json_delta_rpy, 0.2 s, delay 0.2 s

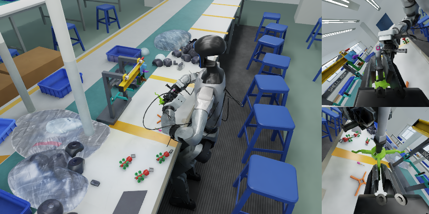R 214 3 150, 42 88 -24, 82 -25 52, 6. L 179 37 215, 15 -98 15, -69 -21 -69, 12. Camera -34 966 893, 22 -75 -63, -96 -28 0

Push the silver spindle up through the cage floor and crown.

{"right": {"position": {"x": 3.2, "y": -0.5, "z": 2.0}, "rotation": {"roll": -3.2, "pitch": -1.0, "yaw": 4.4}, "grip": 0.00}, "left": {"grip": 0.00}}
